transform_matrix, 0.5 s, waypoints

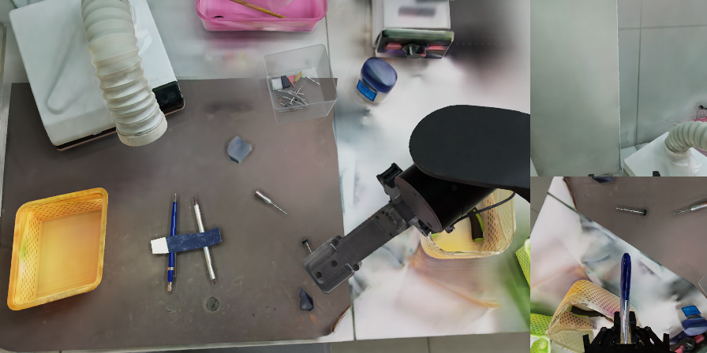R 309 -230 138, 12 -11 -99, 82 57 4, 10. L 464 340 239, 93 -24 -29, -25 -97 0, 71. Camera 156 -12 856, 26 -7 -96, -5 -100 6
right matrix: -0.559 0.820 0.121 0.309 0.814 0.571 -0.107 -0.230 -0.157 0.039 -0.987 0.138; gripper: 0.010
left matrix: 0.281 -0.250 0.926 0.464 -0.072 -0.968 -0.240 0.340 0.957 0.001 -0.291 0.239; gripper: 0.071

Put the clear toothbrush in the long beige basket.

right matrix: -0.785 0.589 0.193 0.347 0.580 0.808 -0.109 -0.326 -0.220 0.027 -0.975 0.133; gripper: 0.000
